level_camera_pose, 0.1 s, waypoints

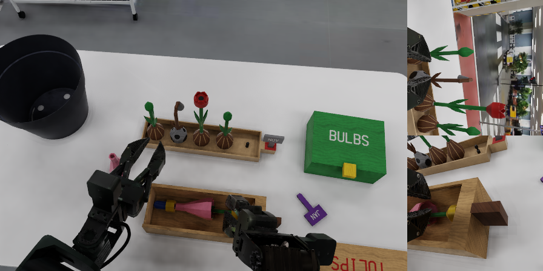R 51 762 190, -28 81 52, -19 49 -85, 16. L -112 723 325, 33 26 91, 94 1 -34, 24. Camera 831, 0 90 43, 100 0 0
R513691298472581552481549415016 L472681331533526591594501466024

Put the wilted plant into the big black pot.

R513688296475573564478560423017 L481681334530526592595500469024
